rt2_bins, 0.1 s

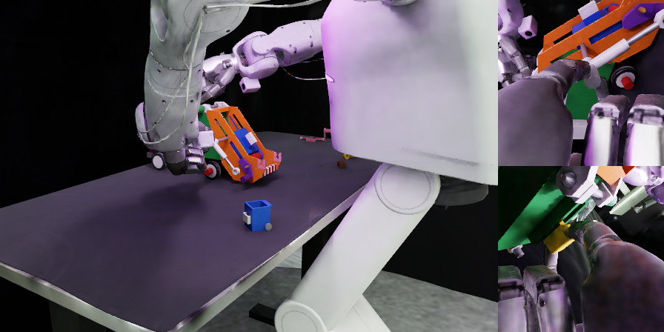R 550 11 196, -4 71 -70, -100 -6 0, 23, tips -38 -79 198, -35 -110 197, -18 -75 99, 1 -78 91, 19 -87 80. L 421 125 113, -16 -97 -16, 56 4 -83, 14, tips -40 84 193, -39 105 194, -17 75 101, 3 76 93, 21 82 84. Camera -227 922 338, 54 -80 -26, -83 -56 0

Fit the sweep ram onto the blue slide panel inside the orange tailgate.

0 128 128 128 128 128 128 255 128 128 128 128 128 128 128 128 128 128 128 128 128 128 128 128 128 128 128 128 128 255 128 128 128 128 128 128 128 128 128 128 128 128 128 128 128
